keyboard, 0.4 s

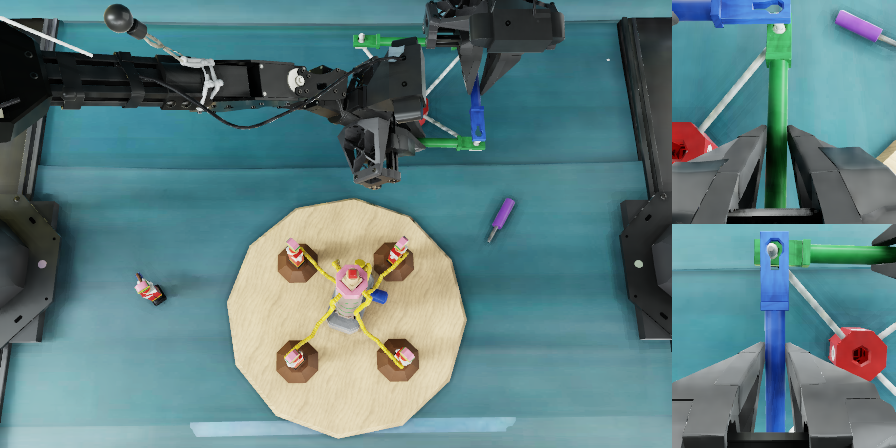R 181 665 377, -1 91 -42, -100 -1 0, 11. L 110 690 314, 77 64 0, 0 0 -100, 11. Camera 775, 1 96 28, 100 -1 0

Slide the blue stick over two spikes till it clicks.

R> d4 f7 s1 k1 e1 l1 x11 L> x10
